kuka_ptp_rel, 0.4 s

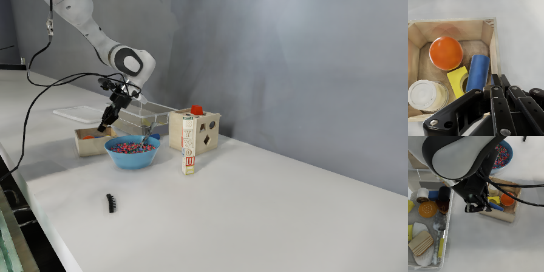R joints 30 21 -17 -112 22 100 19, 432 187 58, -55 15 -82, 27 96 0, 5. Camera 43 -746 356, 69 66 -31, 70 -71 6

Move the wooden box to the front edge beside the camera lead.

PTP_REL {A1 0.04, A2 -1.78, A3 -0.21, A4 0.96, A5 -0.72, A6 -2.49, A7 1.09}
GRIP(0.1)
